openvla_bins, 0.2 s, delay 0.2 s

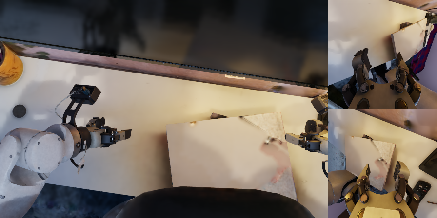R 343 61 881, -52 -18 84, 85 -24 47, 70. L -122 56 865, 53 -9 84, 85 9 -52, 71. Camera 1031, 0 -21 -98

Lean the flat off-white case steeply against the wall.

126 129 131 118 122 125 148 148 133 132 116 134 125 147
